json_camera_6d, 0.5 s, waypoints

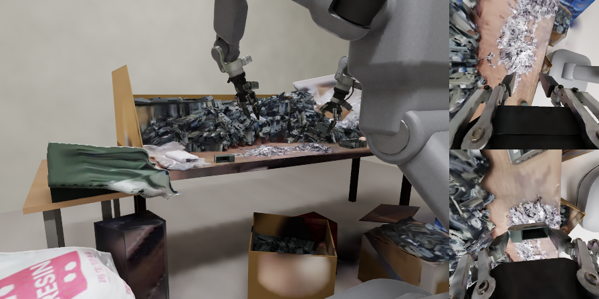R 471 -105 1306, -29 87 40, 27 48 -84, 79. L 122 -132 1151, 39 86 34, 60 4 -80, 49. Camera 262, 0 -98 -20
{"right": {"position": [0.471, -0.105, 1.306], "rotation": [0.918, 0.134, 0.374, 0.272, 0.476, -0.837], "gripper": 0.079}, "left": {"position": [0.122, -0.132, 1.151], "rotation": [0.698, -0.514, 0.499, 0.600, 0.040, -0.799], "gripper": 0.049}}

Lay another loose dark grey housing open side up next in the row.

{"right": {"position": [0.559, -0.075, 1.341], "rotation": [0.898, -0.087, 0.431, 0.440, 0.179, -0.880], "gripper": 0.038}, "left": {"position": [0.018, -0.067, 1.079], "rotation": [0.922, -0.177, 0.345, 0.375, 0.186, -0.908], "gripper": 0.050}}
